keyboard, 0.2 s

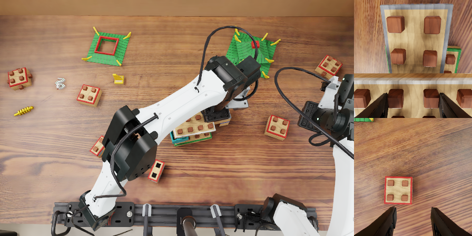R 355 649 254, 16 88 44, 94 1 -35, 31. L 86 712 303, -9 98 15, 21 17 -96, 45. Camera 837, -1 93 36, 100 1 0

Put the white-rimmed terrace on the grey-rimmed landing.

L> a1 f3 k1 l2 x45
